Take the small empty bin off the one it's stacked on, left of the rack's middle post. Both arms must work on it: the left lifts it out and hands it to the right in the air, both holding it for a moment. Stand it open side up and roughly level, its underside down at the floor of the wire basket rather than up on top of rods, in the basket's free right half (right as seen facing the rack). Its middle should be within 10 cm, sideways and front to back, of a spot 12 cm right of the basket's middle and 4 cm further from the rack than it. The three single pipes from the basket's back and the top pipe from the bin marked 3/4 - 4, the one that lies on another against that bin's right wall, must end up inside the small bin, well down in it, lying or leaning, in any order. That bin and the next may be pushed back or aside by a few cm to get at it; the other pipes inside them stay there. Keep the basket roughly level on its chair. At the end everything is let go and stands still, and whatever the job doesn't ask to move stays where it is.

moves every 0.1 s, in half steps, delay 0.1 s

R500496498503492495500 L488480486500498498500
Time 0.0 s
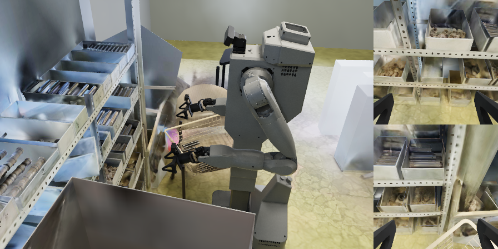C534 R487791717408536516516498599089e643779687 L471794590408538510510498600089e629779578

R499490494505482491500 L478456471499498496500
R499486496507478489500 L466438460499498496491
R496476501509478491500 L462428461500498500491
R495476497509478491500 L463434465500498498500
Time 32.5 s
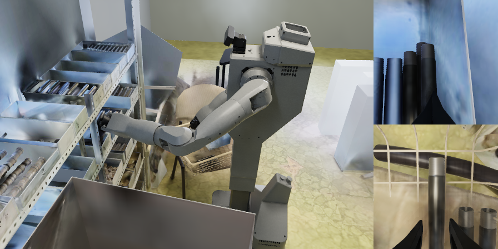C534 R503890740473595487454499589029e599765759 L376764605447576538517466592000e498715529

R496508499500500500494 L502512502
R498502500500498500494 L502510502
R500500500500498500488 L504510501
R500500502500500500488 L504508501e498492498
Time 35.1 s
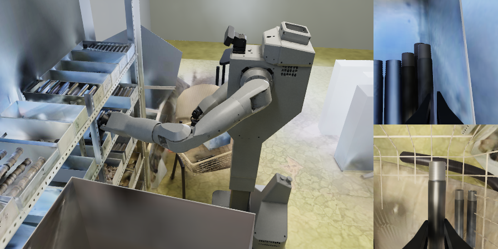C534 R508864739473595485453500589017e609751772 L375764605447576537517467593007e497711529

R528462516 L501504492496500499506
R545458518 L501504492496500499505
R544464510 L501504494
R550476523 L501498494e497484496
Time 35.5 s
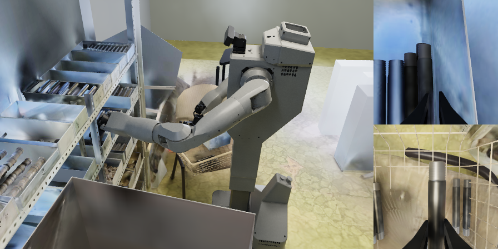C534 R513857741473595486453500588017e613744777 L375764605447577537517468593011e497710529

R554478527 L501492494496500501500e497480494
R562480522 L499484492494500501500
R573492532501498496500 L499480490
R571498533 L496478488494498503509
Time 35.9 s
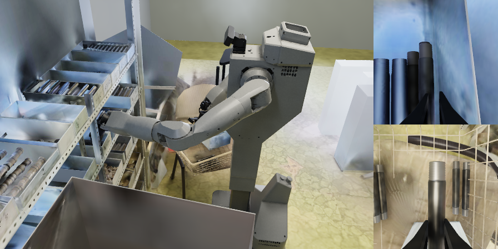C534 R525853747473595486453500588017e618732784 L376764603448579533517472594012e496708529

R567496531502500498500 L492476485494498503509
R565496530 L492476487497500505513
R569498529502498498500 L488470487497500505510
R571500531 L486472490499500504505
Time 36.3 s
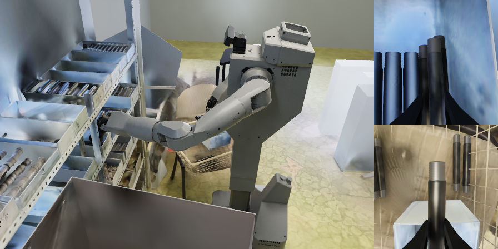C534 R538853753473595486453500588017e621721788 L377765600449581529517476596028e496707528

R567498531 L488472498
R567498531501500496500 L490476503e497480496
R569500529 L493478505e497480496
R562514528 L489470506505498505500
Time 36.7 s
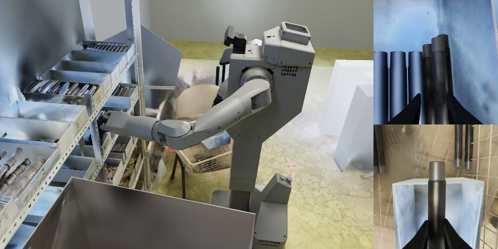C534 R550853759474596487454500589017e621713791 L377766599450582528517478596028e496706528

R558526526 L487466506505498507500
R539548519502498498500 L494484499
R525564507
R509572493e539584460
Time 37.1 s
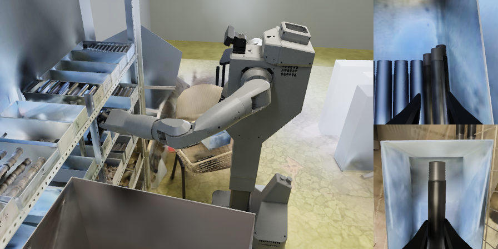C534 R559861765477597488452499588017e623715789 L375762598447580529517477596028e496705527

R495570491e532584457 L501498504
R493566493 L499496504
R495562495 L498498502
R492536497
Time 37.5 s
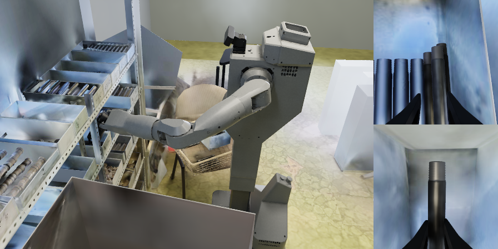C534 R560873763477596487452500588017e628727783 L375762599447580529517477596028e496705527

R488528498
R484526502
R488530504
R494520497
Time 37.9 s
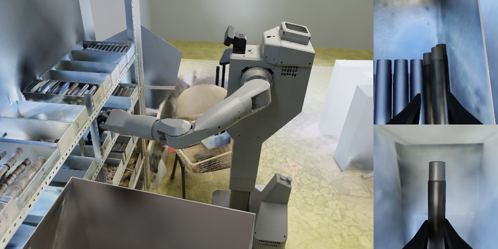C534 R559880765476596488453499588017e628735779 L375762599447580529517476596028e496705527

R497516494
R494514497
R492516499
R492514499
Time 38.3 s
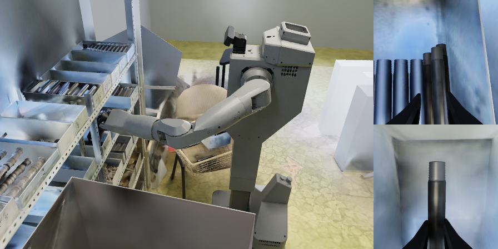C534 R560883764477596487453500588017e628738777 L375762599447580529517476596028e496705527

R492514499
R494514497
R496512499
R495504497
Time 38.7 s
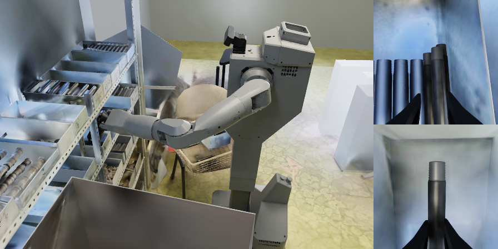C534 R559886764476596488453500588017e628740776 L375762599447580529517476596028e496705527

R494500499
R494498499
R494498499
R494498499
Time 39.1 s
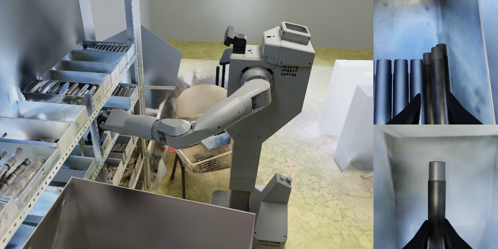C534 R560887763477596487453500588017e628741775 L375762599447580529517476596028e496705527

R496500501
hold
hold
hold
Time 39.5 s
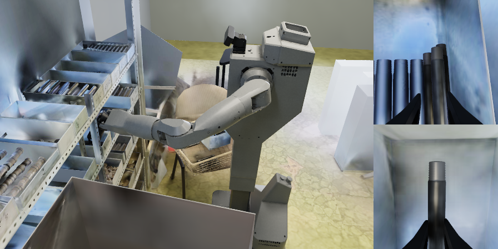C534 R559887764476596487452500588017e628741775 L375762599447580529517476596028e496705527

hold
R500500500500500500516 L501506508504498497500
R500500500500500500516 L502516514506496497500
R500500500500500500511 L502522518508496497500
L503528522508498497500
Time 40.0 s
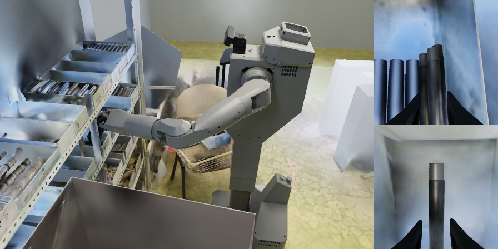C534 R559887763476596487452500588031e628741775 L375762601447579531515472595028e496705528

L504532516
L506532513501500496500
R500470500 L508534515499502494500
R500442500 L506532517499502494500
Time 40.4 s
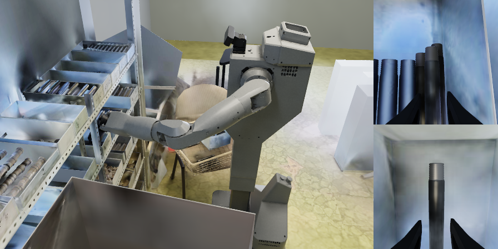C534 R558886763476596487453500588031e628738777 L374766602447579532513471595028e495707529

R501422506 L506522513
R512424514 L507516509
R515428510 L509516507
R514456502 L509516507
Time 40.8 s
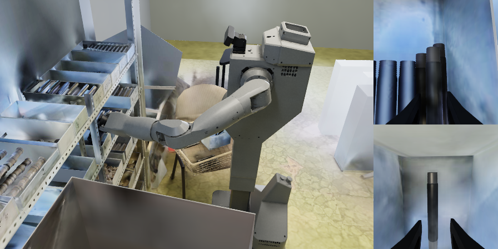C534 R556870764475596487453499588031e627727783 L374767603447579532513471595028e495708531

R512454502 L509516507499502496494
R508440501 L507514507499502496494
R510426499 L507512505500502498488
R480442505506498499500 L506510503500502498488
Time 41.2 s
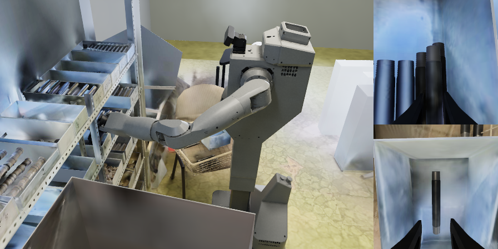C534 R557859763475596486453500588031e625717789 L374767603448579532513471595018e495708531

R457462496508498501500 L506510501500500498490
R443484482506500501508 L506508501500500498491
R432494473505500503508 L506508501500500498494
R430500475505500503508 L506508501500500498494
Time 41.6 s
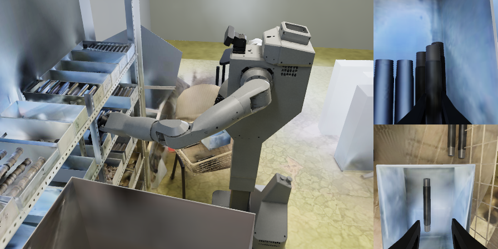C534 R547854763475597492452495587038e622715790 L374768603448579532513471595016e495708531

R428500478505502503505 L506508501500500498504
R427498480506502503507e504564473 L504508501
R427500480507500505505e502564471 L504508501
R432502477505500505507 L506508501
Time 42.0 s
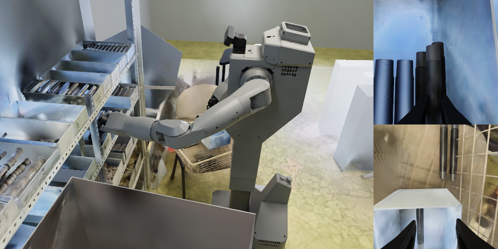C534 R532853759472596497452489587046e622726785 L374768603448579532513471595016e495708531

R436504478506500501505 L506508501
R431504481506500503506 L506508501
R423506482507502505504 L504508501
R436524487505502503505 L506508501
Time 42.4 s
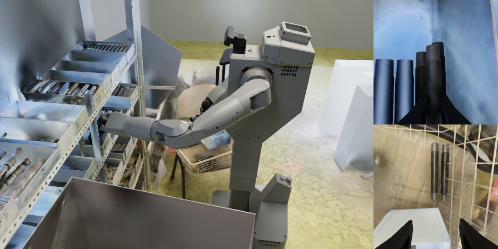C534 R520854756471596502452484586052e619737780 L374768603448579532513471595016e495708531

R448542491 L504508501
R470560500502500500500 L504508501
R483564506 L504508499
R492540503 L504508501
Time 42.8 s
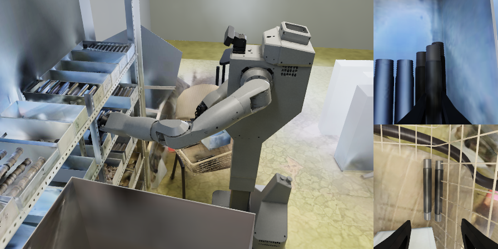C534 R513863755470595503452482586055e615746775 L374768603448579532513471595016e495708531

R496536503 L506508501
R498538502 L506508501
R498540512 L504508501
R500528502 L504508501
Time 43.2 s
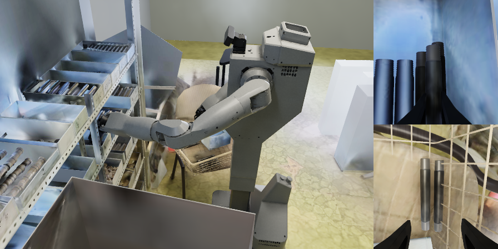C534 R512872757470595504452482586055e612752771 L374768603448579532513471595016e495708531

R502524498 L506508501
R498522500 L506508501
R498520502 L506508501
R502518500 L504508501
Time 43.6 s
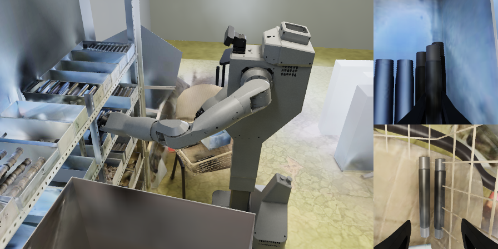C534 R512876757470595504452482586055e611754769 L374768603448579532513471595016e495708531

R502516500 L504508499
R500518502 L504508501
R500516502 L506508501
R500512500 L506508501
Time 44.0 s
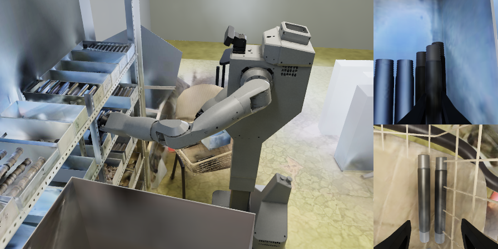C534 R512879758470595503452482586055e610756768 L374768603448579532513471595016e495708531

R502506498 L504508499
L504508501
L506508501
L506508501
L504508501
L504508501
L506508501
L506508501
L502490498501500504500
L497474496499500508500
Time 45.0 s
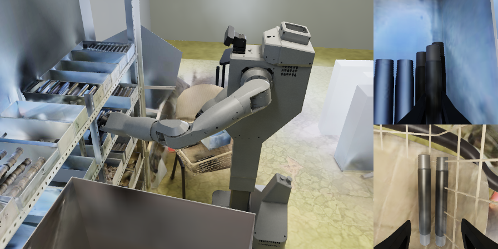C534 R512879757470595503452482586055e610756767 L374768603448579532513471595016e495708531

L490458489500496514500
L479444481499492520500
R498514500496500499500 L476430475504488526500
R496526499494500497500 L476426469507486525500
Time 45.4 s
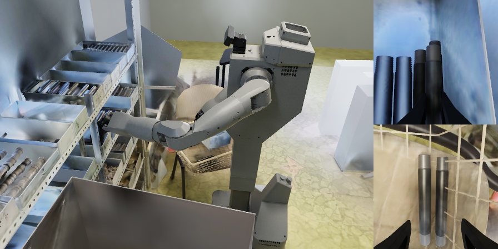C534 R512880757471596503452483586055e609757767 L375765604442576530514472595016e496708528

R494520501 L478438471506488517500e515502478
R488516500498502498500 L482448474508488513500e514508482
R490518499495500497500 L490454483514486510500
R490520499495500497500 L496464486513488508500
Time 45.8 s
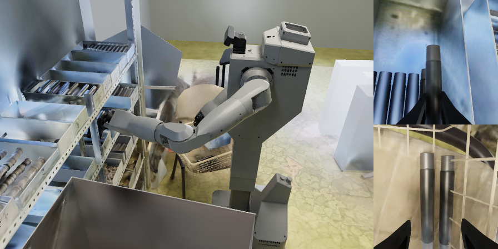C534 R512885757473596500452487587055e607759765 L373755600432567530510468594016e499708524

R492514501 L494464485511490509500
R492506501 L488462484507492507500
R494508501498500498500 L485460482507492507500
R496512501495500497500 L484458486507492509500
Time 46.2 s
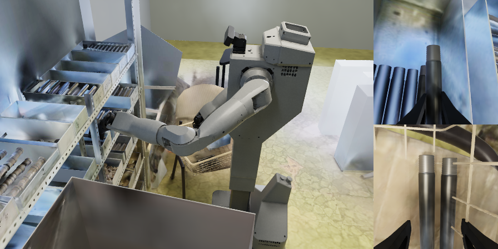C534 R511888757475597498451490587055e604761763 L374754600430565530506462593016e501710522

R492514501 L486458488507492509500e507510495
R490512501498500498500 L488460487509492507500e509512495
R490510501 L492470487507494505500
R492504503500502500494 L494484485503494504500
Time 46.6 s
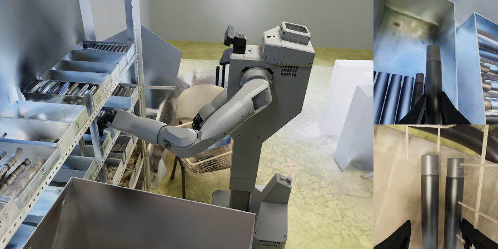C534 R511891756477597495451493587055e603762762 L373750600427561532504458591016e502711521

R493500505500502500494 L490478487503496504500
R497498505500500500488 L488474489501496506500
R496498503500500500488 L486470490501496506500
R496498503500500500488 L486470490503496506500
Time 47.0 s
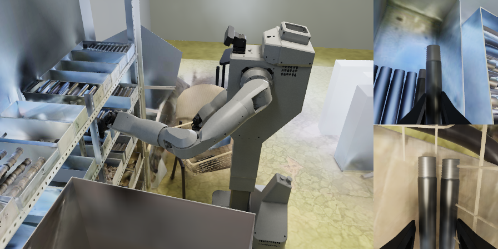C534 R511891757477597495452493587042e602763762 L374752599428562531503458591016e503712521

R498498502500500500488 L486470490501498506500
R498498502500500500488 L488476489
R500498502500500500488 L493482495
R500500500500500500494 L495490497
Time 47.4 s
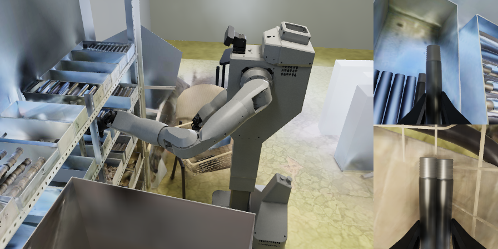C534 R511891757477597495451493587033e602763762 L373749599426560531503457590016e503711521

R500500500500500500494
R500500500500500500494
R500500500500500500504
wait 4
R500476498 L505496505510498497500
R502452498 L509492509519496493500
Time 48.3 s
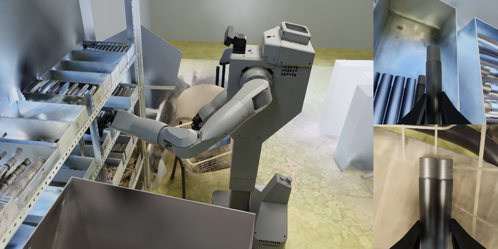C534 R511890756478597496451493587033e603761763 L373748599426559531503456590016e503711520

R499430496 L511490509525494491500
R501422506 L515496508525494491500
R505432507 L515498508523496491500e514542502
R504432501 L517504510523498491500e517550504
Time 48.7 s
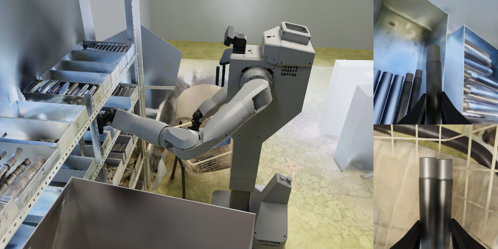C534 R511878755478597495451493587033e606756768 L374742600427557538498442582016e504712520

R506430497 L520512511524498487500
R501430496 L524524515522498485500
R508430501 L539526521512508486500e519544504
R514428502 L550512523508516487500e522546501
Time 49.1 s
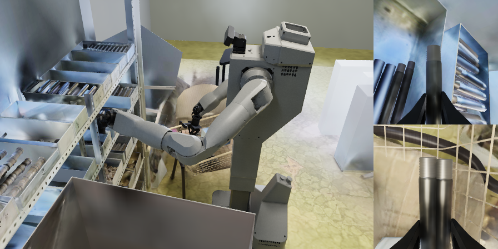C534 R511863754477597495452493587033e610748775 L377742602431555546492430571016e507719519

R516442502 L549516520504516487500
R533460508500500500500 L559532520500518486500
R550470509498500500500 L569532521498522486500e525532493
R566484509 L574516512499520492500e535538487
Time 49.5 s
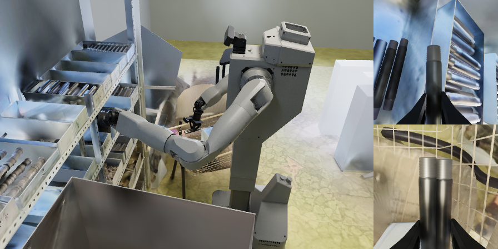C534 R516853754476597494452494587033e615739780 L388743607442559556496429571016e511724518

R571498515498500498500 L575516502499514494500
R568500513 L583530503495514493500
R566498511496500501500 L581526499495514493500e543522474
R564498511 L574512496495512497500e543526478
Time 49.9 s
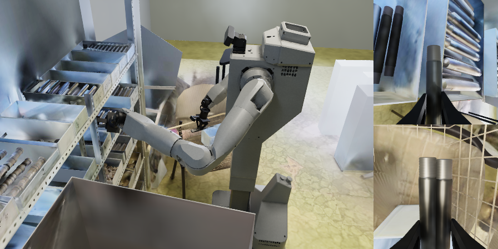C534 R527853757476597492452495588033e620731784 L400744607448561559500431572016e517727514

R565498515498500500500 L577510500500510498500
R564498513 L582524511499508496500
R564498511498500498500 L576522512502504498500
R564498511496500499500 L569518521506502499500e544530486
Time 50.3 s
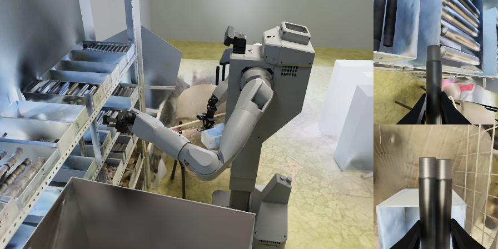C534 R541853759476597491453497588033e623720788 L415745608451562562504431572016e525730509

R562498514 L568516527510502499500e546540494
R562500514498500500500 L564530542510498499500e541550504
R562504514 L568550557510500497500
R554522509 L560554567511500494500
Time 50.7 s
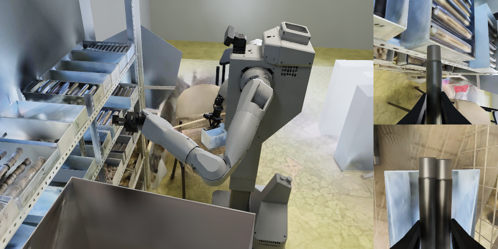C534 R552854762475596489453498588033e624714790 L425747613449557565505427568016e532736508

R545538506498500500500 L545544561512498496500e525564533
R525552503 L536532558510498501500e526572541
R510558499 L539534565512498500500
R495560497 L550548570512500496500
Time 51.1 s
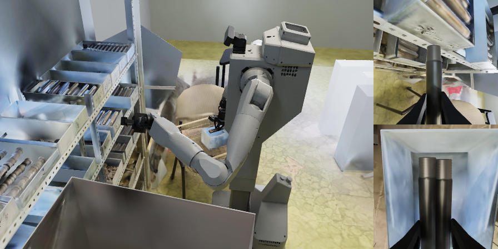C534 R560861764477597488452499588033e626716788 L430751622447552567504423563016e536745512

R485558496 L547544564512498496500
R486554498 L538532559512496498500e533566548
R488550498 L536530560512498500500e536570554
R492528497 L530522544510500499500
